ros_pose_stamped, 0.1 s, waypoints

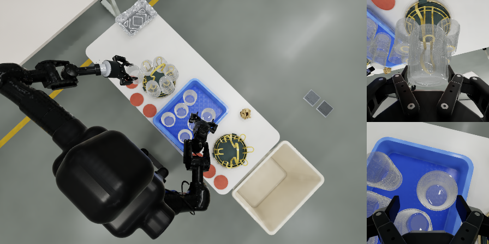R 434 -90 136, 56 27 -78, 35 -93 -7, 87. L 317 302 264, 55 -28 -79, 45 89 0, 69. Camera 211 -150 1388, 9 9 -99, 72 -70 0
right_pose: {position: {x: 0.4335, y: -0.0903, z: 0.1361}, orientation: {x: -0.931, y: -0.156, z: -0.317, w: 0.092}}
right_gripper: {position: 0.0866}
left_pose: {position: {x: 0.3173, y: 0.3018, z: 0.2641}, orientation: {x: 0.218, y: 0.920, z: -0.075, w: 0.317}}
left_gripper: {position: 0.0686}

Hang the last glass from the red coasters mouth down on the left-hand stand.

right_pose: {position: {x: 0.4408, y: -0.1026, z: 0.1228}, orientation: {x: -0.931, y: -0.168, z: -0.319, w: 0.056}}
right_gripper: {position: 0.0874}
left_pose: {position: {x: 0.3176, y: 0.3028, z: 0.2641}, orientation: {x: 0.217, y: 0.920, z: -0.077, w: 0.317}}
left_gripper: {position: 0.0553}
